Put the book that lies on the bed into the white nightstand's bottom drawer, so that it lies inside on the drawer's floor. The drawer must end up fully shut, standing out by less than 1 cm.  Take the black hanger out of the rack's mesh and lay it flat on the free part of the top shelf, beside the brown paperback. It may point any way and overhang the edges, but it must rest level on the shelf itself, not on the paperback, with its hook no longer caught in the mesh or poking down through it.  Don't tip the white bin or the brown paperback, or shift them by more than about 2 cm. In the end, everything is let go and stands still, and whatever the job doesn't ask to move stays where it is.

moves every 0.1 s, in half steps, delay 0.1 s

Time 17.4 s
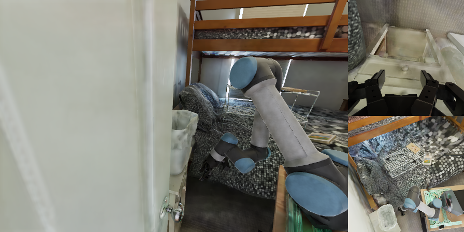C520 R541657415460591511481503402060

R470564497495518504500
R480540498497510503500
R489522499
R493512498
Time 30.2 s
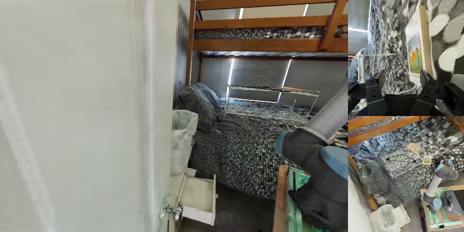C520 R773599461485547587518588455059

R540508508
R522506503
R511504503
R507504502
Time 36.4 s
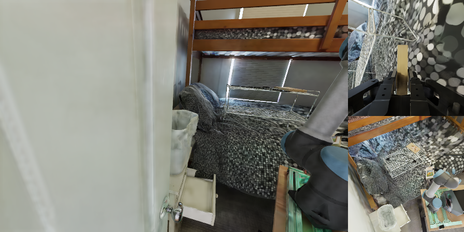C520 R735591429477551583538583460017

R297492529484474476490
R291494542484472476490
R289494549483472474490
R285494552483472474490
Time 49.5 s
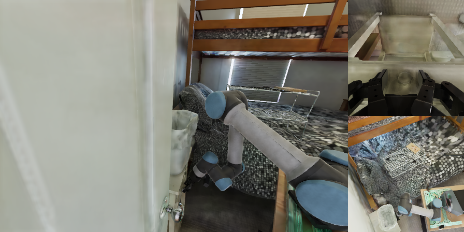C520 R519685420456589513473500404052

R493504498
R497502497
R497502497
R497502497
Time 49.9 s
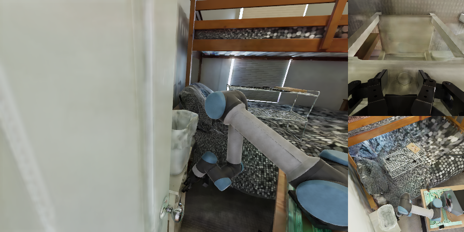C520 R519685420457589512473500404052

R497502497
R497502497
R497502497
R497502497
R497502497
R497502497
R497502497
R503494495
R508488493
R528466489499498498509
R544448486499498498509
R566422478499500496522
R584404474499500496522
R588398473499500496524
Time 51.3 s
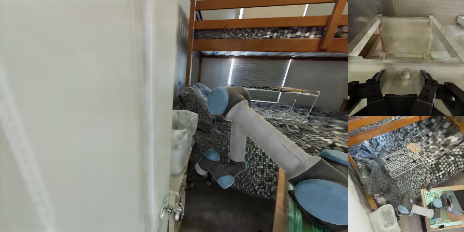C520 R524678419458590512473500404061

R587400471499500496521
R572418476499500496516
R556438479497500497511
R537460486497500499506
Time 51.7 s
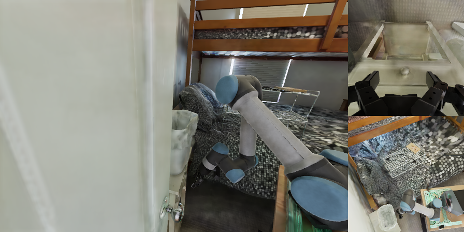C520 R533668417459590512473501404080

R524476490
R513488494
R507496496
R504498494
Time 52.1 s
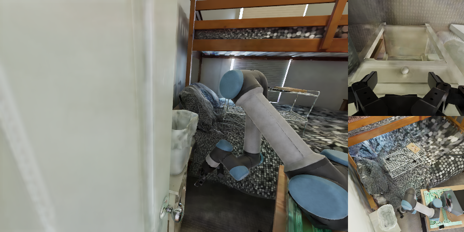C520 R536664416459590512473500404085

R503500495
R503500495
hold
hold
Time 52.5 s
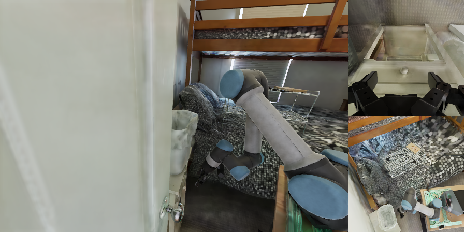C520 R537664415459591511473500404085

hold
hold
hold
hold
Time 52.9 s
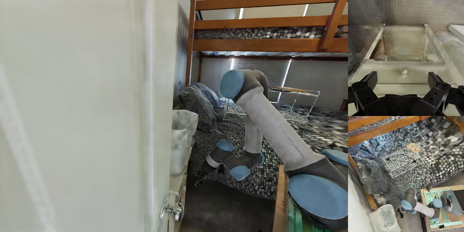C520 R537664415459591511473500404085

hold
hold
hold
hold
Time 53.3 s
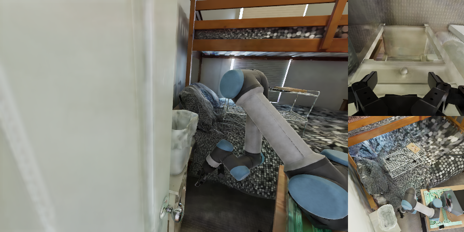C520 R537664415459591511473500404085

hold
hold
hold
hold
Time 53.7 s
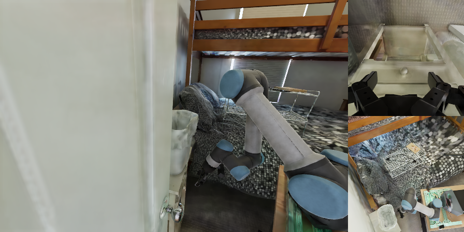C520 R537664415459591511473500404085

done
